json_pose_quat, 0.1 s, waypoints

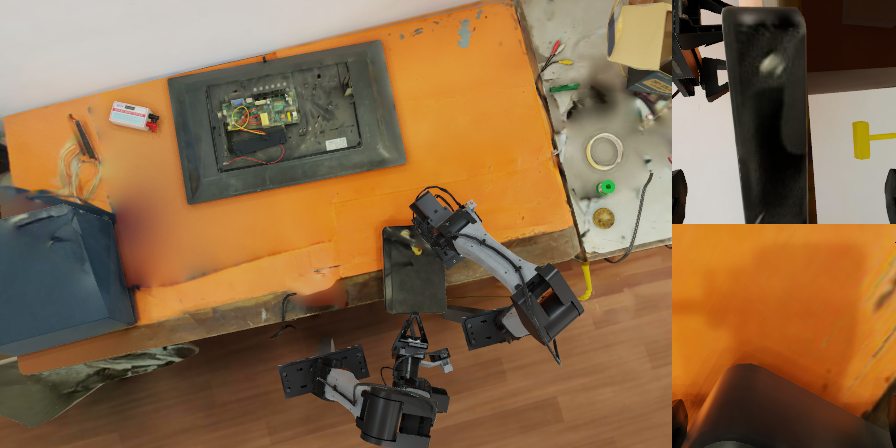R 244 -118 20, 1 -3 -100, -93 -37 0, 98. L 63 -6 19, 89 -39 -23, -22 9 -97, 98. Camera 185 155 1408, 11 -3 -99, -25 -97 0
{"right": {"position": [0.244, -0.118, 0.020], "rotation": [0.011, 0.826, -0.563, 0.012], "gripper": 0.098}, "left": {"position": [0.063, -0.006, 0.019], "rotation": [0.336, -0.430, 0.656, -0.521], "gripper": 0.098}}

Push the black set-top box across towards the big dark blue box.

{"right": {"position": [0.224, -0.098, 0.022], "rotation": [-0.001, 0.816, -0.578, -0.001]}, "left": {"position": [0.064, -0.003, 0.021], "rotation": [0.345, -0.422, 0.659, -0.518]}}
